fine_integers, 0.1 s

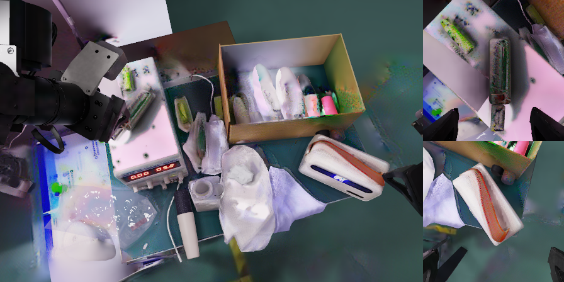R 302 -291 213, 37 26 -89, 56 -83 -1, 90. L 366 198 224, 41 -18 -89, -42 -91 -1, 58. Camera 149 -4 660, 36 6 -93, 7 -100 -3
30235,-29115,21260,-27997,-8488,-6661,8960,36608,19792,22354,29008,-6436,6852,5834

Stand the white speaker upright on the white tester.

31362,-28709,18470,-26011,-11635,-6680,8960,36630,19252,22463,28720,-6698,6867,5842
